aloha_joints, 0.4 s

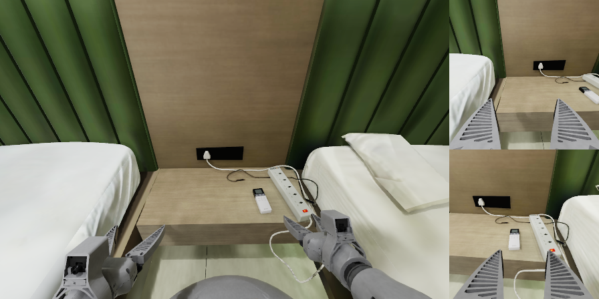R joints -102 -2 3 -159 1 -46 4, 405 -225 177, 87 5 -49, 6 -100 1, 84. L joints 127 -15 -5 -162 4 16 -17, 333 253 235, 93 -1 -37, -1 -100 0, 119. Base. Camera 38 24 690, 84 -1 -55, -1 -100 0
[2.216, -0.264, -0.092, -2.832, 0.076, 0.278, -0.299, 0.99, -1.773, -0.038, 0.045, -2.768, 0.017, -0.806, 0.062, 0.70, 0.000, 0.000, 0.000]

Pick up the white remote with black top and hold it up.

[2.216, -0.264, -0.092, -2.832, 0.076, 0.278, -0.299, 0.99, -1.357, -0.067, -0.043, -2.512, 0.004, -1.078, 0.051, 0.71, 0.000, 0.000, 0.000]
